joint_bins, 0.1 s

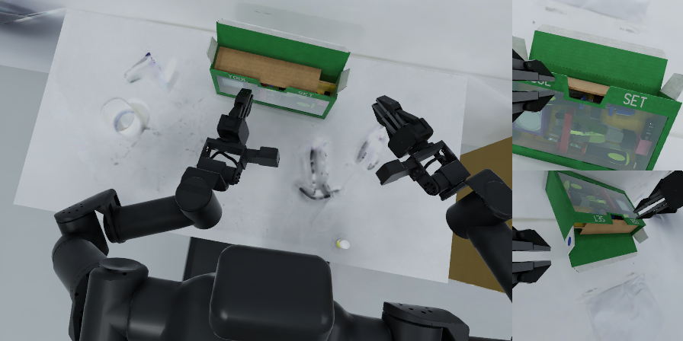R joints -7 -73 30 -117 5 -6 2, 471 -198 267, 72 65 -24, 44 -16 89, 13. L joints 165 140 117 -126 -41 62 4, 463 112 181, 97 -13 -23, -25 -21 -95, 13. Camera 153 29 1191, 13 3 -99, 17 -98 0

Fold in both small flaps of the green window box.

121 139 129 128 110 147 142 34 133 107 158 117 176 117 123 30
